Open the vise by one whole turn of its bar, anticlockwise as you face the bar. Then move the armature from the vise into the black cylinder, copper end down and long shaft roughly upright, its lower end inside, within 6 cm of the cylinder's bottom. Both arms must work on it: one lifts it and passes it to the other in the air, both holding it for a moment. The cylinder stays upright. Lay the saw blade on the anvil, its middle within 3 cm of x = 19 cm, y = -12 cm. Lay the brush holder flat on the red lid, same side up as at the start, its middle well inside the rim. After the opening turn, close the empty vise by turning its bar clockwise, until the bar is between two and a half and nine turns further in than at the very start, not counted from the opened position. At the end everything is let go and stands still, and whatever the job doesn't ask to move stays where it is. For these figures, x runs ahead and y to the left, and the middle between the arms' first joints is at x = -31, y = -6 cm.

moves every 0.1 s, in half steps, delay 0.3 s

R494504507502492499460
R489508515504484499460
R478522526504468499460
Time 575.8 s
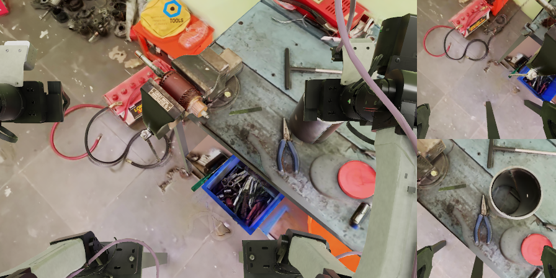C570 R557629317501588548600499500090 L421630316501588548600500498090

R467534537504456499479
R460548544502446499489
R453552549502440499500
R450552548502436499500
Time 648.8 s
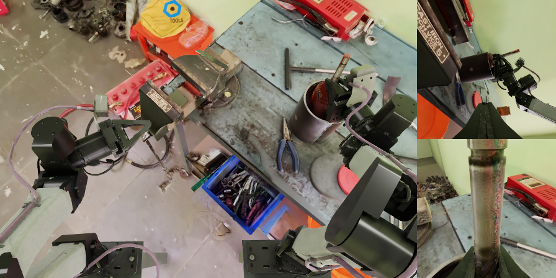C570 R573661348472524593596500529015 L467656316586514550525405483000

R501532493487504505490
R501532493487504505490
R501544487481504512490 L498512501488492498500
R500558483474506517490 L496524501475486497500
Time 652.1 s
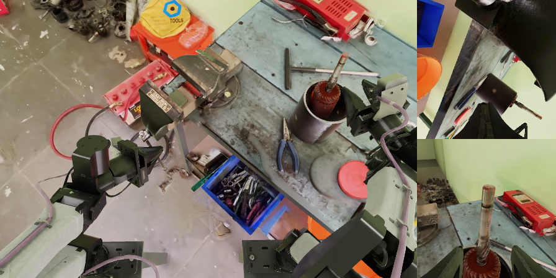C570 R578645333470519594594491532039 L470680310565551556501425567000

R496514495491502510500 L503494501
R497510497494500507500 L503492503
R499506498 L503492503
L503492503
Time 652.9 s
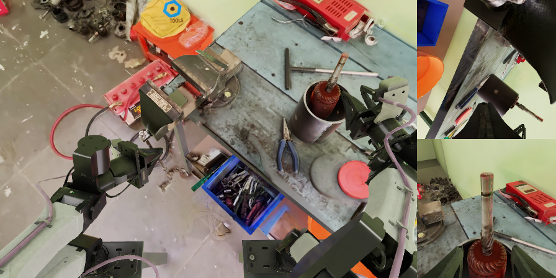C570 R578647332470523593595500531039 L470680310565552556501427568000

hold
L507508501501498502500
L516520502497494503500
L521548498494494507500
L517570493492492507500
L512578491494490507500
L501582497495490504500
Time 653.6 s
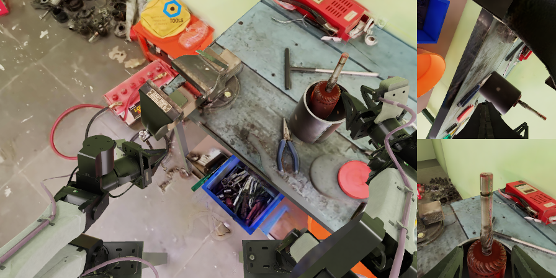C570 R578647332470523593595500531039 L474682309566554553503428570000

L494576511500490500500
L490560517506490498500
L483552526509492494500
L478546537513494490500
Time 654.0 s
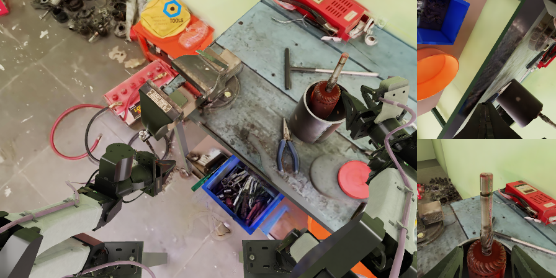C570 R578647332470523593595500531039 L477699306563562546506436577000

L478540537513496490500
L476534542515500490500
L474522554521504487500
L470524549517504489500
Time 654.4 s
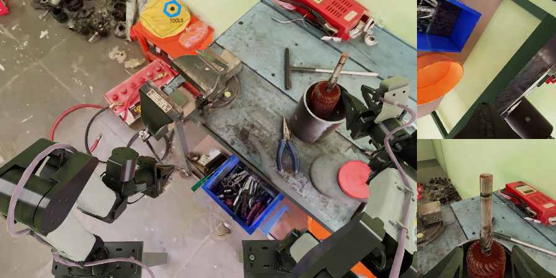C570 R578647332470522593595499531039 L473711307561565546503440580000

L464522545518504491500
L462516545518506491500
L464512538515504494500
L460504544517504493500
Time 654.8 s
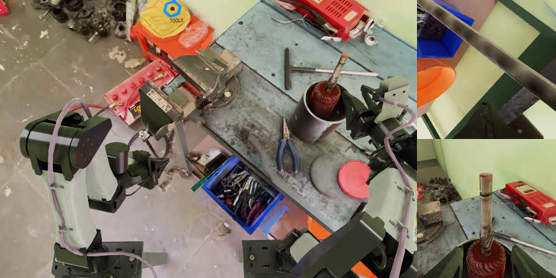C570 R578647332470522593595499531039 L468718317564558551497436577000

L454496557522502496500
L450494568525502497500
L443484572526504494500
L440474571527506491500
